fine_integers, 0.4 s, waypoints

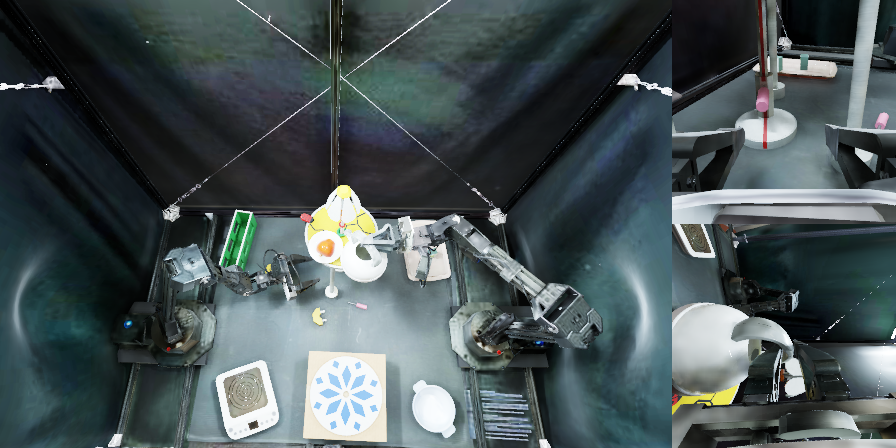R 155 -78 396, -22 97 -8, -2 8 100, 14. L 197 65 67, 32 -93 -17, -94 -33 1, 66. Camera -204 -2 1250, 43 0 -90, 1 -100 1
15488,-7759,39578,2465,-21876,-20169,1424,19705,6520,6735,15960,-11285,13434,6598

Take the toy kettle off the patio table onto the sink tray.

11050,-4251,37527,3127,-21510,-19628,0,21855,6585,7424,15828,-11081,13691,6700
